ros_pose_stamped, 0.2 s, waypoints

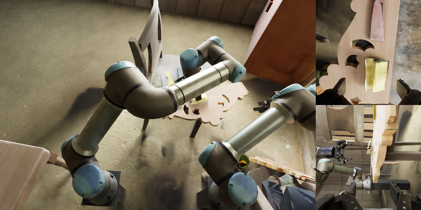R 487 -549 42, -16 99 0, 0 0 -100, 62. L 488 -150 148, 9 -24 -97, 94 34 0, 87. Camera -102 36 994, 51 1 -86, 5 -100 2
right_pose: {position: {x: 0.4870, y: -0.5485, z: 0.0425}, orientation: {x: -0.703, y: -0.055, z: 0.056, w: 0.706}}
right_gripper: {position: 0.0619}
left_pose: {position: {x: 0.4879, y: -0.1502, z: 0.1477}, orientation: {x: 0.567, y: 0.813, z: -0.075, w: 0.108}}
left_gripper: {position: 0.0869}

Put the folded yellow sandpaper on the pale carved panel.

finished: true
